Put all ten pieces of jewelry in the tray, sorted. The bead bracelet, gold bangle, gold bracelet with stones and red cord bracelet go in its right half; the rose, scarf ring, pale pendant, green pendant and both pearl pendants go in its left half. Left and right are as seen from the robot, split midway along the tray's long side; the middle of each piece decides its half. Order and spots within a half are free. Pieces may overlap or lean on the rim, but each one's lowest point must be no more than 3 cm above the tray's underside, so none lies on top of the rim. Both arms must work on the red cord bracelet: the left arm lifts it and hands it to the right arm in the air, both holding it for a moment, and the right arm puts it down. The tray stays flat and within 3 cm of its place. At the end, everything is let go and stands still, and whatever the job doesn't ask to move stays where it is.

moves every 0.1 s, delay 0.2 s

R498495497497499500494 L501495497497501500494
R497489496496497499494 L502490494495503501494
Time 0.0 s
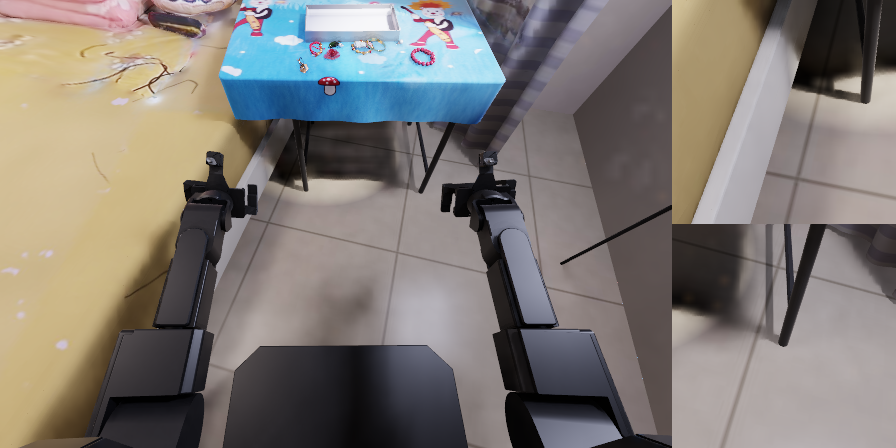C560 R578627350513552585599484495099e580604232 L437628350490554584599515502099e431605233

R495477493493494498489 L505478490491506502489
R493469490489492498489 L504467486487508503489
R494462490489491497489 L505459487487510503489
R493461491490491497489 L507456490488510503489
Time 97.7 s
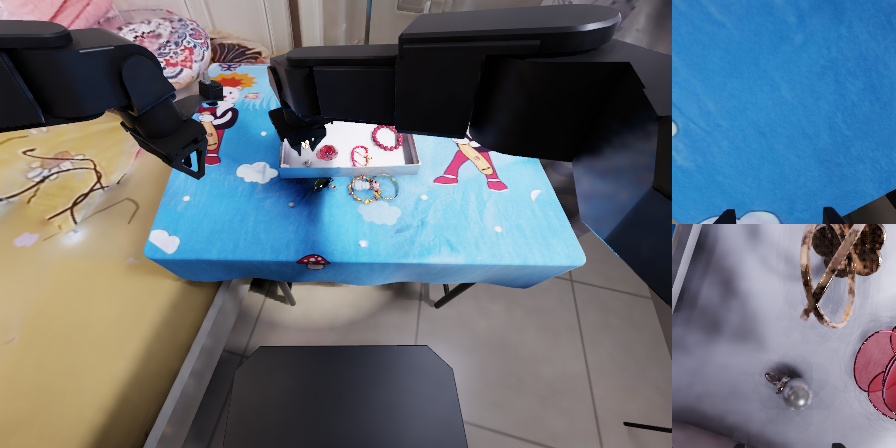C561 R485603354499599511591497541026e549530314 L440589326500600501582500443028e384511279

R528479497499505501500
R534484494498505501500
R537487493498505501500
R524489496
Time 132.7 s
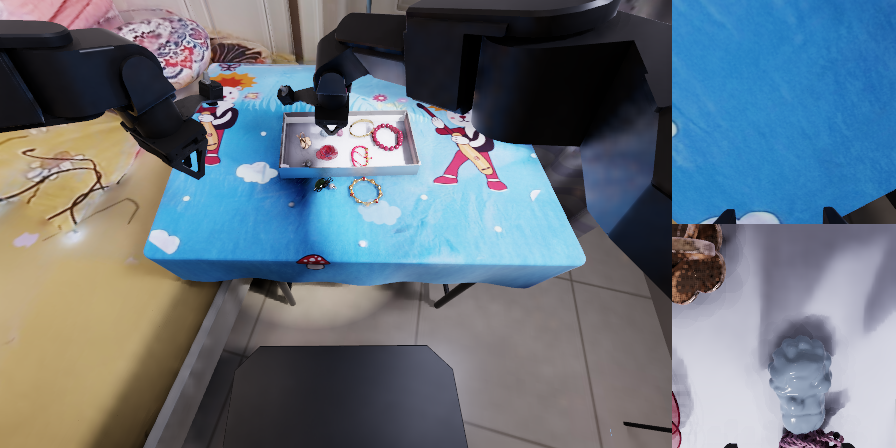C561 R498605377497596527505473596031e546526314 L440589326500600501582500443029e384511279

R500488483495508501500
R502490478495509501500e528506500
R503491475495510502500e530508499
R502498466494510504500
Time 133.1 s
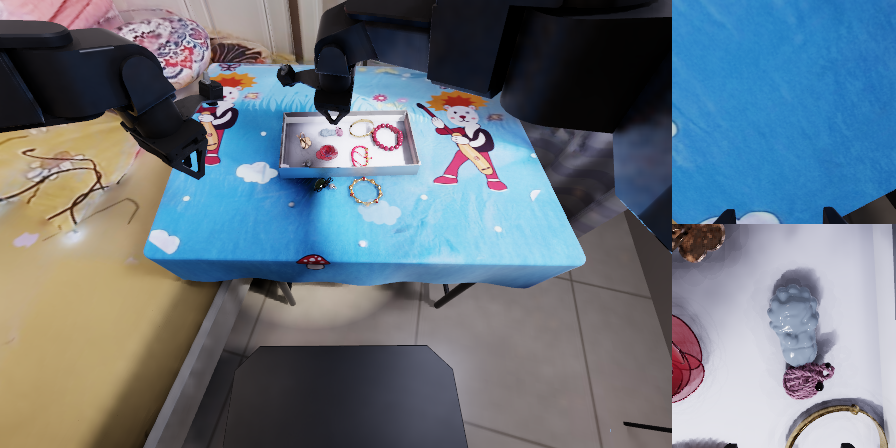C561 R500598373500597523516477596031e554523315 L440589326500600501582500443029e384511279

R505505460493509502500
R503510454493507502500
R504512452494506501500
R504511454494505501500e521504496
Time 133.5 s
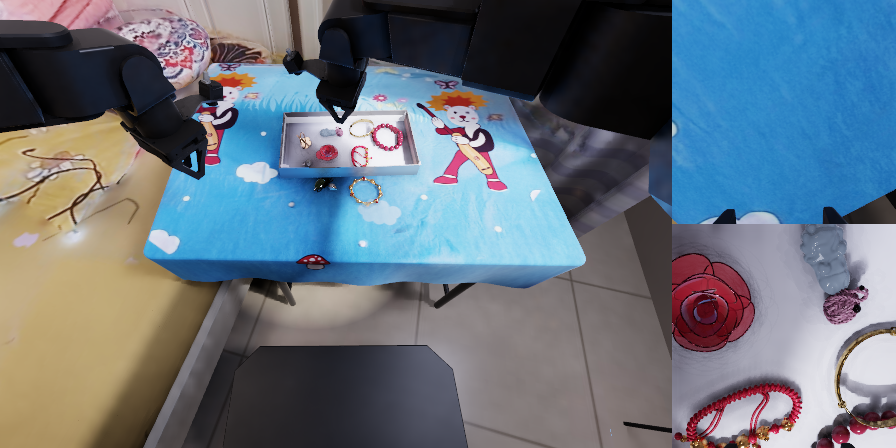C561 R504592363502598518536483592031e567524314 L440589326500600501582500443029e384511279

R504511454494505502500e519500496
R509510457495505499500
R508506464495504499500
R506508469495505500500
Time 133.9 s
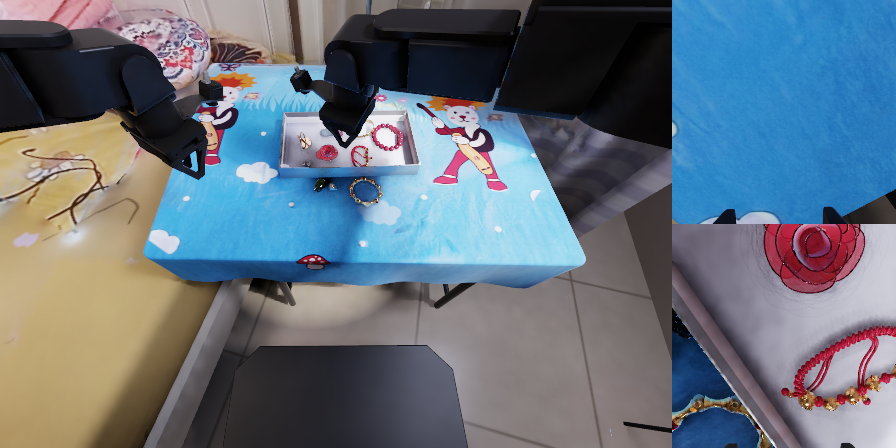C561 R507594348501599511547490588031e576525312 L440589326500600501582500443029e384511279

R504510472495506501500e505495499
R504513473495505501500e503492500
R508511483498502497500
R504504490499503499500
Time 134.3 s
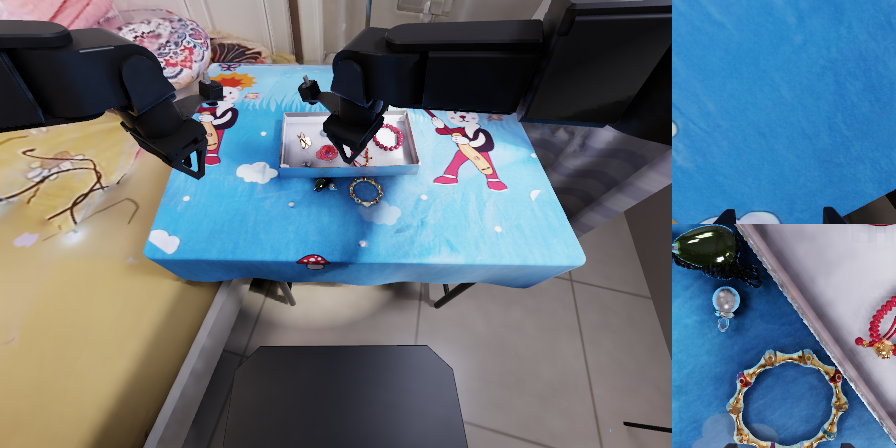C561 R509597337500600504555497583031e580525311 L440589326500600501582500443029e384511279

R503506491498505499500
R503508489497505499500e497493501
R502510488496504500500e496492502
R505507492498502498500
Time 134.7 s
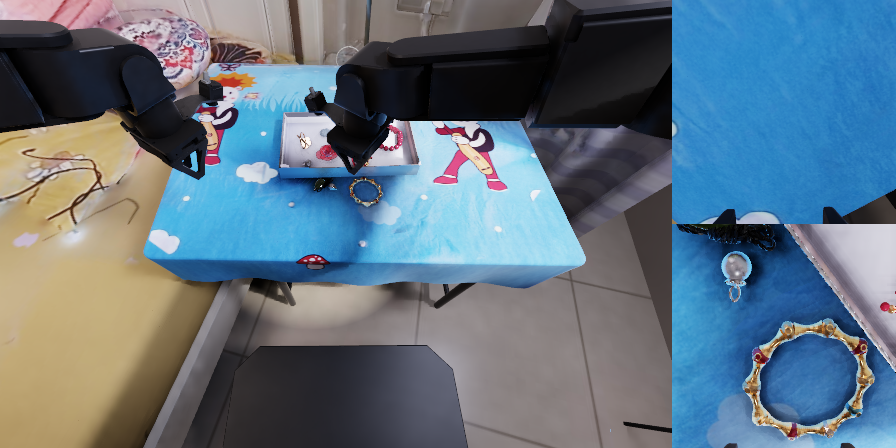C561 R509597335498600502561500579031e580523311 L440589326500600501582500443029e384511279

R502507495
R502510494498502499500
R503512494498503499500e495499501
R502511494498502499500e495498501
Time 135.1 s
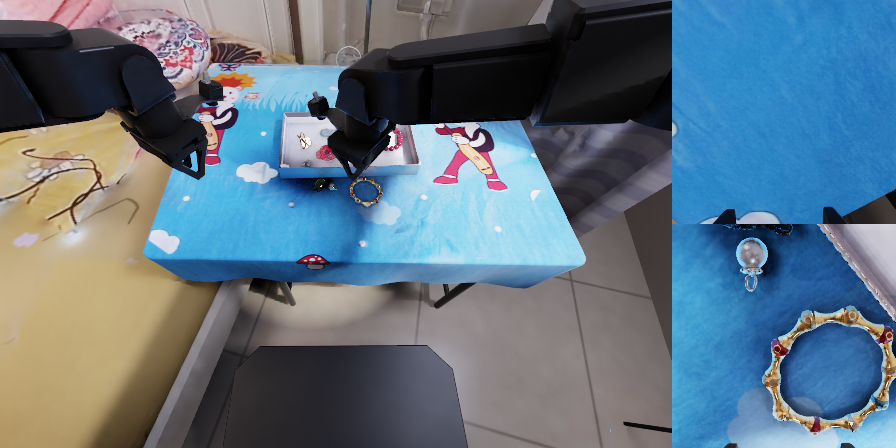C561 R510598334499600501563500577031e580522312 L440589326500600501582500443029e384511279

R503508496499500497500
R500502499
R500502499
R500503499
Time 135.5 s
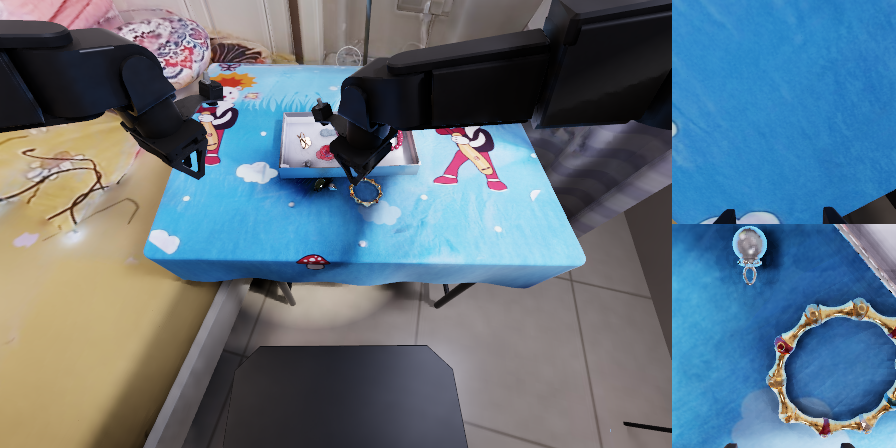C561 R511601333499600499566501575031e579522312 L440589326500600501582500443029e384511279

R500503499
R501503499
R500503499
R500503499
R500502499
R500502499
R500502499
R500502499
R500502499
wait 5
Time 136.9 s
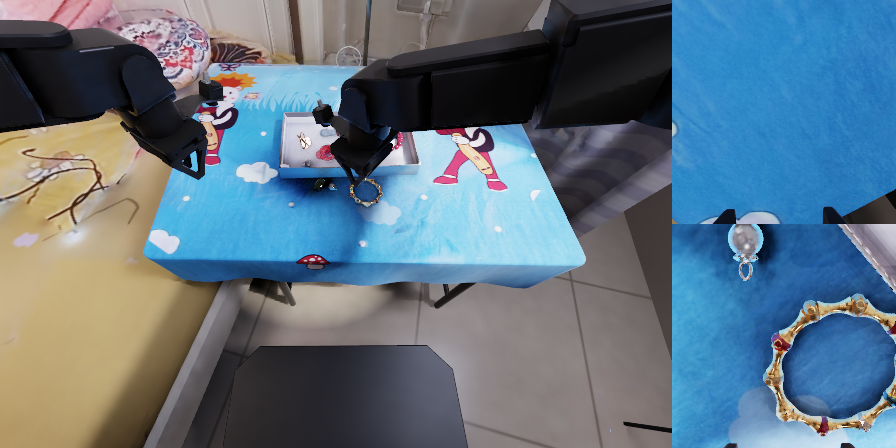C561 R511601332500600499565501576031e579521312 L440589326500600501582500443029e384511279

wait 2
R499505499
R499509497
R499520494
R500526493
R500529490
